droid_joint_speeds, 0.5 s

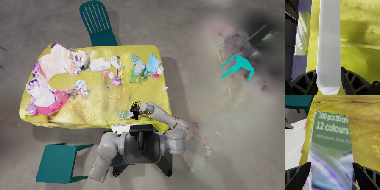R joints -68 -64 37 -112 -8 49 55, 275 101 51, -1 64 -76, 100 2 0, 64. L joints -46 66 99 -60 85 -9 79, 127 265 -64, 94 -34 0, 0 -1 -100, 26. Camera -19 -15 1275, 37 0 -93, -5 -100 -2

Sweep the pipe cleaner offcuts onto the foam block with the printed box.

[0.01, 0.03, 0.13, 0.08, -0.04, -0.12, 0.16, 0.71, 0.03, 0.00, 0.00, 0.00, 0.00, 0.01, 0.01, 1.00]
